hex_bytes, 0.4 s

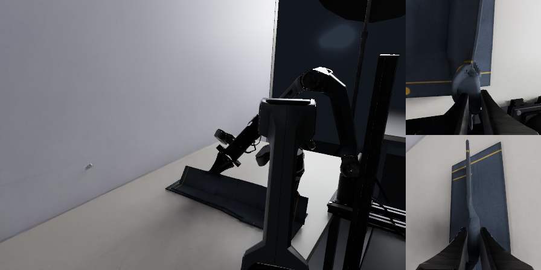R 45 441 988, -69 70 -17, 48 62 62, 12. L 260 413 792, 13 98 16, 55 -21 81, 12. Camera 513, 0 30 95, 100 0 0

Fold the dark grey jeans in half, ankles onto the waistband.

7CD95486C867806833BDE80782E87E7FE7FC807BD7
